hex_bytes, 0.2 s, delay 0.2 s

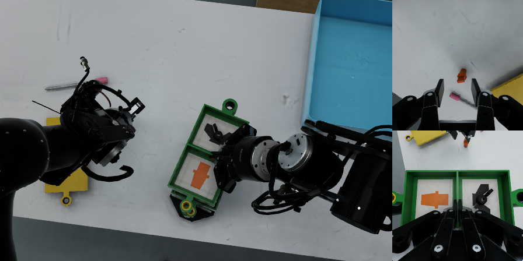R 40 831 166, -46 87 19, 40 1 92, 4. L -163 935 268, -2 93 37, -74 23 -63, 46. Camera 1019, 0 97 25, 100 0 0

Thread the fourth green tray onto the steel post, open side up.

8008008007FF7FF7FEFFF7DA80583B7DF7BB8AB780
